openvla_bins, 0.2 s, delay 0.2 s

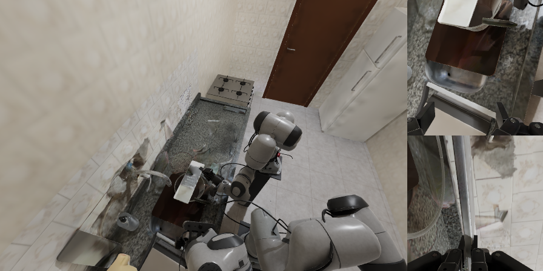R -17 234 1091, -80 -46 38, 6 -70 -71, 10. L -58 463 704, -20 33 92, 97 19 15, 80. Camera 1150, 1 -64 -77

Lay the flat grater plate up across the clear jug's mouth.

128 133 133 130 128 128 0 128 128 128 128 128 128 231
